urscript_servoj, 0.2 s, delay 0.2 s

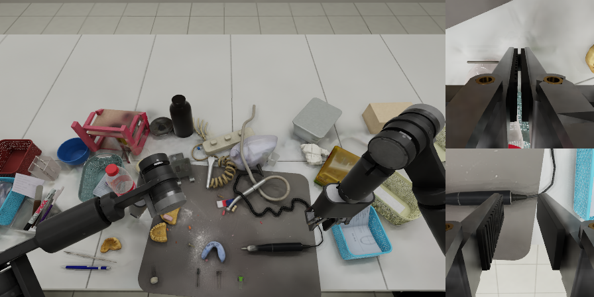R joints -42 57 60 -102 56 125 39, 451 -353 144, 0 -1 -100, 0 -100 1, 27. L joints -133 -109 153 -60 -17 114 56, 522 137 51, 7 36 -93, -90 43 10, 2. Camera 254 -114 771, 57 0 -82, 0 -100 0
servoj([-0.7315, 0.9917, 1.0438, -1.7719, 0.9794, 2.1751, 0.6764]) # right
rq_move(161) # right
servoj([-2.3175, -1.9103, 2.6726, -1.0547, -0.2880, 1.9835, 0.9704]) # left
rq_move(247) # left

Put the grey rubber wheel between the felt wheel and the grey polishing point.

rq_move(152) # right
servoj([-2.3102, -1.9121, 2.6652, -1.0937, -0.2899, 2.0052, 0.9416]) # left
rq_move(255) # left
